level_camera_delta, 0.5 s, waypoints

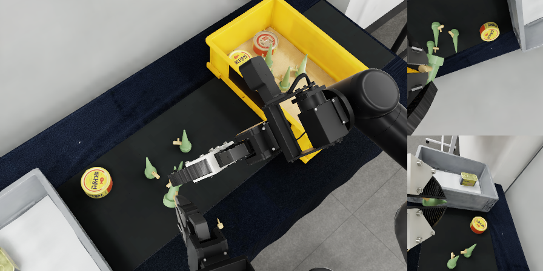R -50 834 334, -74 68 -6, 52 61 59, 13. L -46 847 279, -39 47 79, 0 -86 51, 12. Camera 1117, 0 89 45, 100 0 0

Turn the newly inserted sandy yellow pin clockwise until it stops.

R500501500500500500487 L500501501454557596494
